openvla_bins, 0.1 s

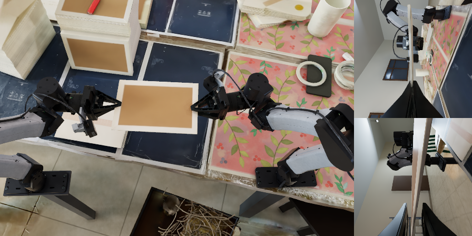R 54 -27 905, -98 18 -10, -2 42 91, 21. L -179 -40 910, 100 4 -2, 0 47 88, 2. Camera 1026, 1 -43 -90

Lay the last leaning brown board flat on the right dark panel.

136 127 127 128 127 128 78 128 128 128 128 128 128 0
